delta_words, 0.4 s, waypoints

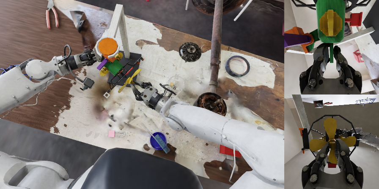R -41 665 238, -77 18 61, -63 -2 -78, 15. L -165 606 348, 91 16 37, -25 94 22, 9. Camera 833, 0 96 27, 100 0 0

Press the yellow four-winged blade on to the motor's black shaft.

R left 6 up 4 away 5 tipaway 1 close 15 L close 9
